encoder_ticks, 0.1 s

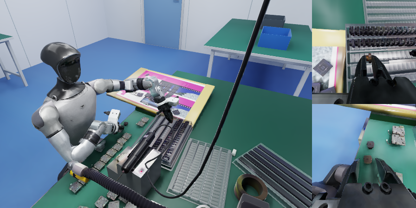R joints -49 -5 70 -18 32 58 14, 91 161 31, -20 74 -65, 97 25 0, 38. L joints -42 70 -8 15 -74 73 3, 336 289 87, 56 -10 -82, -4 -100 9, 12. Camera 641 -440 729, -39 72 -57, 88 47 0
1492,1990,2839,1843,2408,2708,2206,38,1574,2842,1953,2214,1202,2874,2081,12

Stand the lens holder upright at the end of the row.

1482,1991,2804,1806,2431,2752,2199,38,1593,2861,1998,2179,1157,2890,2098,0
